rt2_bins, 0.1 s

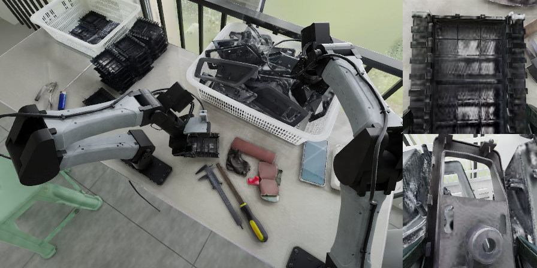R 498 -34 137, 59 -8 -81, -15 -99 0, 72. L 137 196 38, 20 -46 -87, -85 -52 8, 88. Camera -114 2 695, 39 26 -88, 54 -84 -1

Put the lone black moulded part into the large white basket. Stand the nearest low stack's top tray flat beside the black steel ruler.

0 128 128 125 128 128 128 171 129 128 125 128 128 128 133
